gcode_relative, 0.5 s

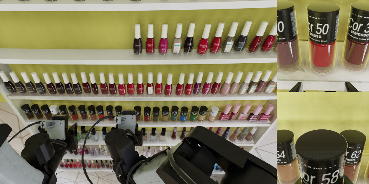R 431 38 52, 99 0 -15, 1 -100 1, 28. L 427 265 22, 98 2 -20, 2 -100 0, 34. Camera 50 -14 505, 77 3 -63, 3 -100 -1

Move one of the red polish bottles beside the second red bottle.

T1 G91 G1 X-0.2 Y0.7 Z-0.2 A0.0 B0.0 C0.0 S17.9
T2 G91 G1 X-0.2 Y-0.4 Z0.0 A-0.1 B0.0 C0.1 S32.5
